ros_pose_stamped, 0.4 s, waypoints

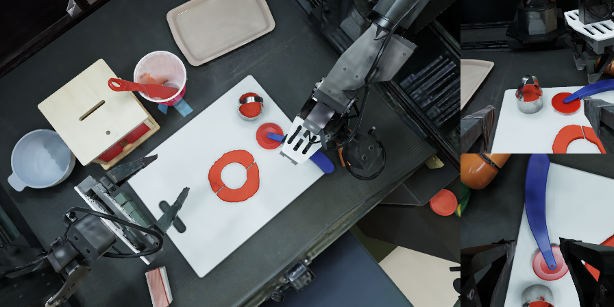R -109 -176 63, -9 3 -100, -23 97 5, 46. L -27 65 201, 10 -98 -14, -99 -9 -5, 62. Camera -110 11 693, 10 -9 -99, -63 -78 0
right_pose: {position: {x: -0.1092, y: -0.1765, z: 0.0631}, orientation: {x: 0.119, y: -0.992, z: -0.018, w: 0.044}}
right_gripper: {position: 0.0464}
left_pose: {position: {x: -0.0266, y: 0.0650, z: 0.2010}, orientation: {x: 0.548, y: -0.521, z: 0.497, w: 0.426}}
left_gripper: {position: 0.0624}

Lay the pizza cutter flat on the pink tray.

right_pose: {position: {x: -0.1152, y: -0.1734, z: 0.0567}, orientation: {x: 0.229, y: -0.973, z: 0.000, w: 0.002}}
right_gripper: {position: 0.0456}
